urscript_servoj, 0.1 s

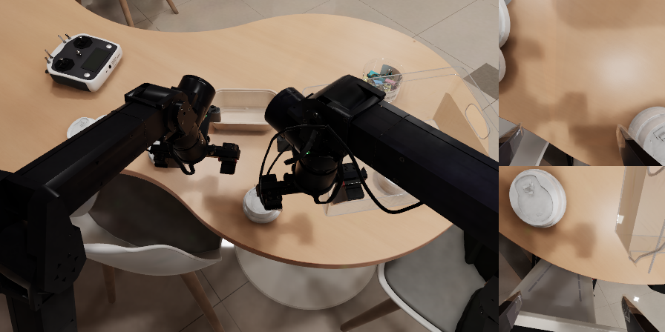R joints 39 110 104 -78 0 29, 306 -67 134, 4 4 -100, 15 -99 -3, 87. L joints -24 118 100 -56 -1 -13, 431 130 67, 22 -7 -97, -16 -99 4, 87. Camera 2 2 699, 56 4 -83, 1 -100 -5
servoj([0.6800, 1.9221, 1.8177, -1.3686, 0.0066, 0.5093]) # right
rq_move(1) # right
servoj([-0.4269, 2.0543, 1.7473, -0.9783, -0.0251, -0.2271]) # left
rq_move(2) # left

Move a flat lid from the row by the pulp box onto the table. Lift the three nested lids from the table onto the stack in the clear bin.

servoj([0.7422, 2.0343, 1.9313, -1.3682, 0.0203, 0.5516]) # right
rq_move(0) # right
servoj([-0.3464, 2.0245, 1.6943, -0.8919, -0.0104, -0.1666]) # left
rq_move(0) # left
